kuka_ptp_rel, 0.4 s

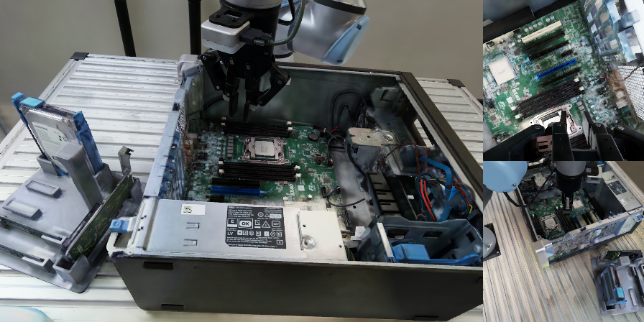R joints 56 -104 127 -112 -91 -188, 365 -93 159, 0 0 -100, -44 -90 0, 23. Camera 758 -120 448, -69 7 -72, 1 100 8

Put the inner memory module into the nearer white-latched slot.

PTP_REL {A1 -5.41, A2 9.91, A3 -14.40, A4 4.86, A5 0.52, A6 20.99}
GRIP(22.4)
